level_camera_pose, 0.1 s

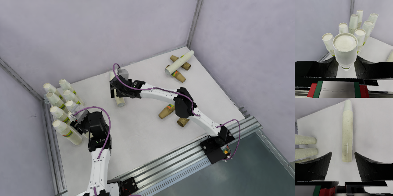R -183 900 581, -45 64 62, 89 30 34, 81. L -344 763 335, -88 13 45, 46 0 89, 45. Camera 1002, 0 86 51, 100 0 0
R454725395455564562589530534081 L414691334412513545546500589045

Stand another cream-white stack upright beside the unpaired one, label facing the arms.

R456730395458568560591527533080 L414691334412513545546500589032
